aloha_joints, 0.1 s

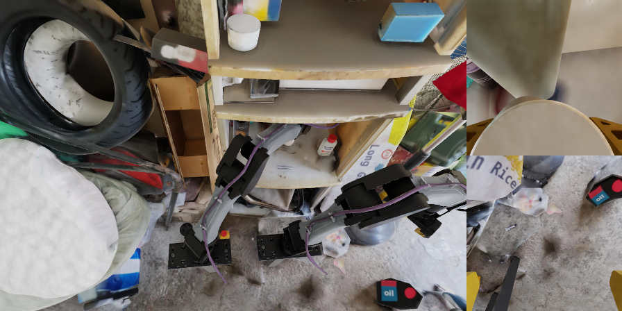R joints -83 107 83 -60 0 -24, 44 -518 594, 1 -11 -99, -86 -51 5, 93. L joints -48 129 111 -32 -27 -27, 443 -231 637, 72 -12 -68, -19 -98 -2, 60. Camera -127 35 1349, 51 -3 -86, -8 -100 -2
[-0.837, 2.247, 1.929, -0.551, -0.473, -0.465, 0.65, -1.450, 1.864, 1.452, -1.046, 0.000, -0.414, 1.00]

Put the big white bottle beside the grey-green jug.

[-0.830, 2.237, 1.930, -0.435, -0.500, -0.481, 0.21, -1.450, 1.864, 1.452, -1.046, 0.000, -0.414, 1.00]
